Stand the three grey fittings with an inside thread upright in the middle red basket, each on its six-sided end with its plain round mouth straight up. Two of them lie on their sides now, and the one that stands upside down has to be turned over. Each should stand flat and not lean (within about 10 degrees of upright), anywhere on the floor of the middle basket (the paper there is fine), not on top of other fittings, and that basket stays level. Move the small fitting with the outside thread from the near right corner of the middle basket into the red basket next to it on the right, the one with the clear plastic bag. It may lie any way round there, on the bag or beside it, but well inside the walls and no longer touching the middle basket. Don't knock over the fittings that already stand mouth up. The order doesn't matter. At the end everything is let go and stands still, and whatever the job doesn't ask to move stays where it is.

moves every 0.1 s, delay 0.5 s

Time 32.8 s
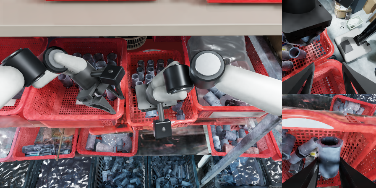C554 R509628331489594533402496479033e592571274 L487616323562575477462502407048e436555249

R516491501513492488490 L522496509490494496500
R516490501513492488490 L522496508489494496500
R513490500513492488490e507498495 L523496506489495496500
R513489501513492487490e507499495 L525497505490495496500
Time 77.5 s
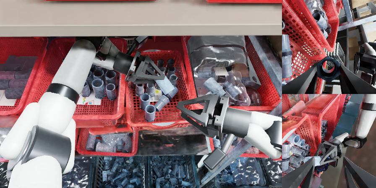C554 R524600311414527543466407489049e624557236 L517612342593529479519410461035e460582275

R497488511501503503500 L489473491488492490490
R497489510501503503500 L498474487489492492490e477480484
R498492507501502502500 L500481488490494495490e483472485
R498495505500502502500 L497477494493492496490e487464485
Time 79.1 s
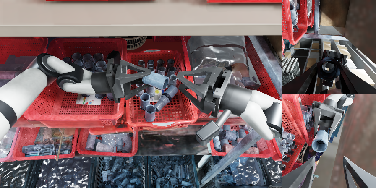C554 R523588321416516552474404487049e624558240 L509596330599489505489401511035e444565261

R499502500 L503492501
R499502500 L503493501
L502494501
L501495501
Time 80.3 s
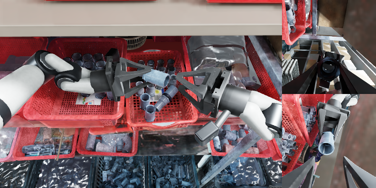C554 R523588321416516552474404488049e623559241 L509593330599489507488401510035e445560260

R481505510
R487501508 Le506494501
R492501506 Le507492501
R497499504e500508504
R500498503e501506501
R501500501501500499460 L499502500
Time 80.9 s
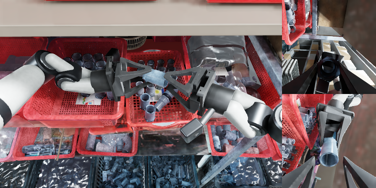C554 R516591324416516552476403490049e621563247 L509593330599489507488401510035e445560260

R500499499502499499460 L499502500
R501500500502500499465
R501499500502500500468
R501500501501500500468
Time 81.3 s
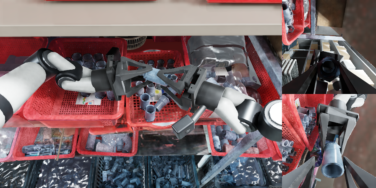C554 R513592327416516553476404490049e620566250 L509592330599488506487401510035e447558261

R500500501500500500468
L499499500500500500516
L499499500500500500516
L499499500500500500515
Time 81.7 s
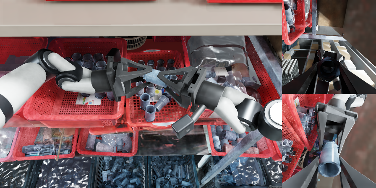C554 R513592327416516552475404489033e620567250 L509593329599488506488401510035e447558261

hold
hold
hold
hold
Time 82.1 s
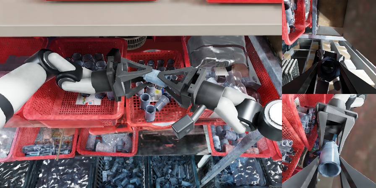C554 R513592327416516552475404489033e620567250 L509592330599488506488401510041e447558261

L495502499
L490502499
R503499497 L482503499
R505499494 L473505500
R507502495498501497490 L473507498502500501500
R506505497495502494490 L478508495505501502500
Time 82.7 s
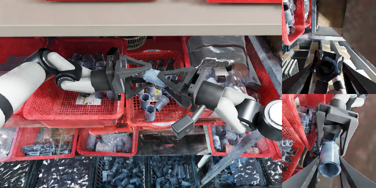C554 R513592327416516552475404489033e620567250 L509592330599488506488401510049e447558261

R506508500491504492490 L485508491508503503500e491500494
R504508500489505491490 L489507490510504503500e492499493
R504511501488506489490 L491506490512506504500
R504512502488506488490 L492504491514506504500
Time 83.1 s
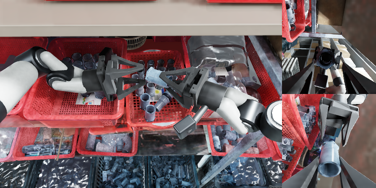C554 R514592326417516553475404489033e621566249 L503592329599488505488401508049e445560260

R504513503487506488490 L493507490515506505500
R502514503487506488490 L494508488515507505500
R501514503487506488490 L495506489516508505500e487504490
R503516504487506488490 L495505489516508505500e486505490
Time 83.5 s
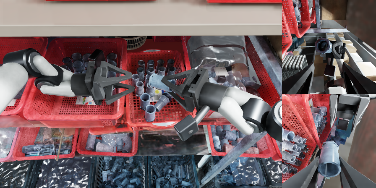C554 R516597326423533554463407504033e621563247 L497595326600493499493400497049e441560257

R503516504487506489490 L495509488516508505500
R502517504486506489490 L494512488515508506500
R502517504486506488490 L496508488516509506500
R501516504487505488490 L497507488516509506500
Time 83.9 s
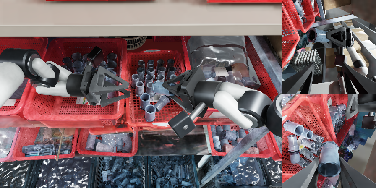C554 R518603327435556552448418524033e619560249 L495598321599502488500403477049e438559254

R501516504487505488490 L497505489516509505500e491499489
R501517503486506488490 L496505490516509506500e490500489
R501516503486506489490 L496506490516509505500
R500516503486505489490 L496509489516508506500
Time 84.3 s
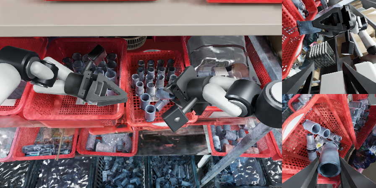C554 R520610328451575544438435544033e615559253 L493601317596515478503411455049e434560251

R500516503486505489490 L496508490516508506500
R499516503486505489490 L496507491516509507500
R498515502487505489490 L496505493516509507500
R498515502488505490490 L497504494517509506500
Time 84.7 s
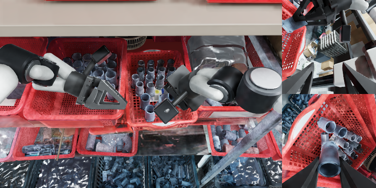C554 R522618330470590532433456560033e609559260 L493602313591529470503424435049e432559247

R497514502490503492490 L497504494516508506500
R497513503492502494490 L497504494514507506500
R498510502495501496490 L498502497510505504500
R498509500497500498490 L498501498507504503500
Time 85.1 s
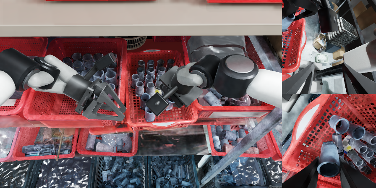C554 R524625332487598515433481572033e600561267 L492605309584543466499440420049e430557242

R499508500 L499502499506503503500
R501509500e496497500 L499501498506503502500
R501509499e496496500 L499501499506503502500
R499507499 L498502499505502502500
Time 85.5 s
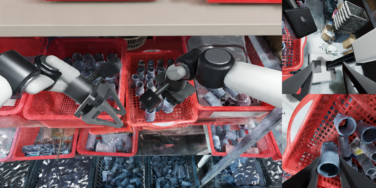C554 R524630333498600502436497577033e592563272 L491607306576556467493456410049e429554239

R496503501 L500501499505502502500
R497501501 L500500499504501501500
hold
hold
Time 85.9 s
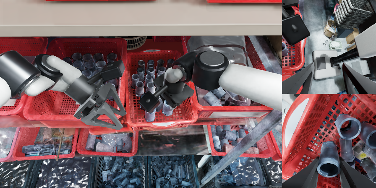C554 R525635333500600500437500577033e591564273 L491607305572561468490463408049e429553237

hold
hold
hold
hold
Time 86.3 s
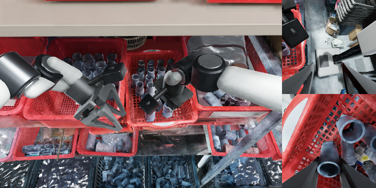C554 R524636333500600500436500577033e590564273 L491607305571564469488467406049e428553236

hold
hold
R500503500
R500505500
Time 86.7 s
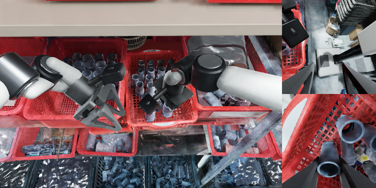C554 R524636333500600500436500577033e590564273 L491607305571564470489468406049e428553236

R500507500
R501509499
R501510499
R501509499
R501508499
R501509499
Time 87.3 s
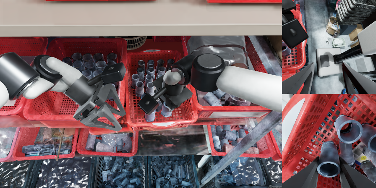C554 R524636334499600501436499577033e590564274 L491607305571564470489468406049e428553236

R501509500
R502509500501500500490
R502506499
R503506498
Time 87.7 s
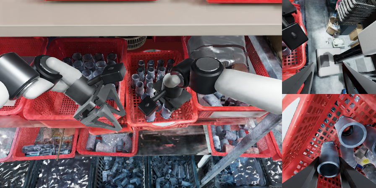C554 R523639333499600500436499577033e589565274 L491607305570564470489468406049e428553236

R500500500500500500490
hold
hold
hold
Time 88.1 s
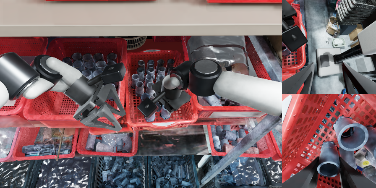C554 R523640334499600502436498577033e589566274 L491607305570564470489468406049e428553236

R501501500500500500514
R501501500500500500513
R501501499500500500512
hold
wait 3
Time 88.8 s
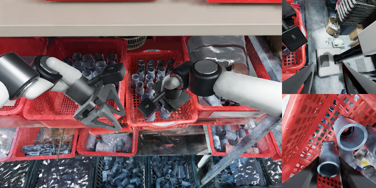C554 R523641334499600502436498577037e589566274 L491607305570564470489468406049e428553236

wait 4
R500493501
R500486500
R501479499
R500471500
R506471490501499501500
R512473478502498501500
R522473471503497501515
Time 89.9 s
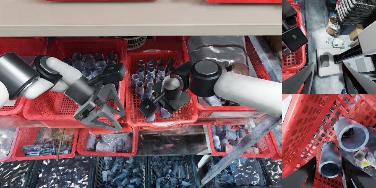C554 R523640334499600502436498577044e590566274 L491607305570564470489468406049e428553236

R531473470504497501515
R533476474503497502523
R530479479503497502516
R526484481502498501509
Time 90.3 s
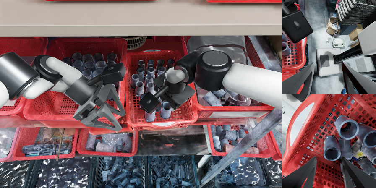C554 R524630331498600503434496575044e593560271 L491607305570564470489468406049e428553236

R517490486501498501500
R514491489501498501507
R514492489501498501507
R513492489
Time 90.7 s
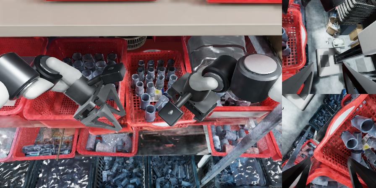C554 R535620320495599509430490571068e605551259 L491607305570564470489468406049e428553236

R511494492500499501500
R508496492
R507496494
R505497494500499501500
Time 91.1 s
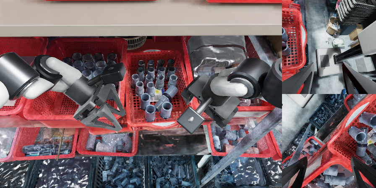C554 R542615315493599512428487568077e612547250 L491607305570564470489468406049e428553236

R504497494
R505497494
R505497494500499501500
R502498495
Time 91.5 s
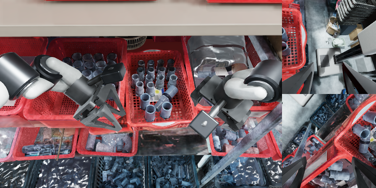C554 R546613313493599513427486567079e615545244 L491607305570564470489468406049e428553236

R500500497
R499500498
R499500498
R499500498
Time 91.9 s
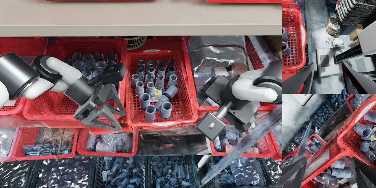C554 R549611312492599514426485566079e616544241 L491607305570564470489468406049e428553236

R499500498
hold
hold
hold
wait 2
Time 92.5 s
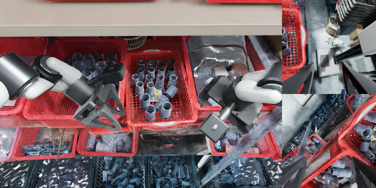C554 R549611311491599514426484565079e617544240 L491607305570564470489468406049e428553236

hold
hold
hold
hold
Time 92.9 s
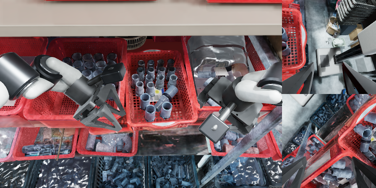C554 R549611311491599514426484565079e617544240 L491607305570564470489468406049e428553236

hold
hold
hold
hold
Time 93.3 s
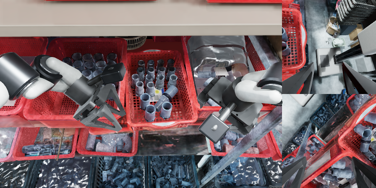C554 R549611311491599514426484565079e617544240 L491607305570564470489468406049e428553236

hold
hold
hold
hold
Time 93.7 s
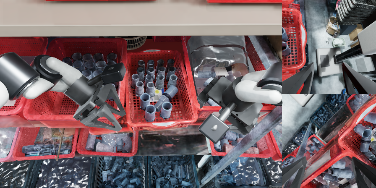C554 R549611311491599514426484565079e617544240 L491607305570564470489468406049e428553236

done
